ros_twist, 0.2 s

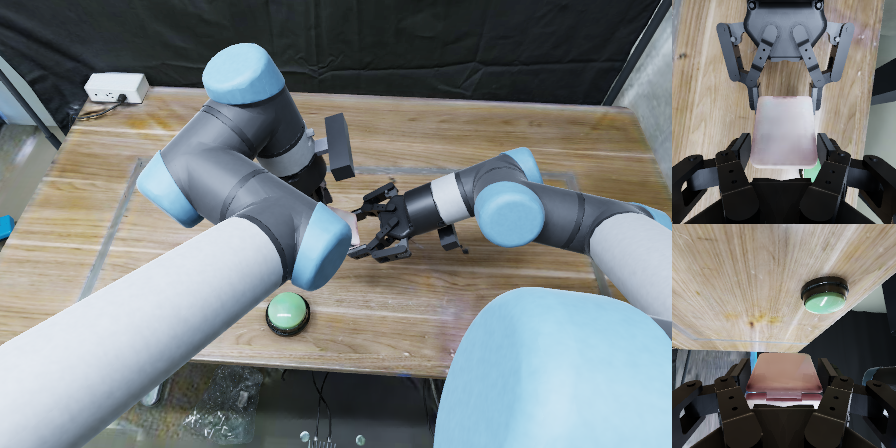R 484 -24 163, -12 86 -50, -99 -14 0, 59. L 478 23 231, 4 -29 -96, -99 -14 0, 59. Camera 104 -12 794, 54 3 -84, 5 -100 0

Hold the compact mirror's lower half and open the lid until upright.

right_twist: {linear: {x: -0.002, y: 0.000, z: -0.002}, angular: {x: -0.01, y: 0.01, z: 0.00}}
right_gripper: {position: 0.047}
left_twist: {linear: {x: 0.007, y: -0.043, z: 0.034}, angular: {x: 0.52, y: 0.08, z: -0.03}}
left_gripper: {position: 0.047}
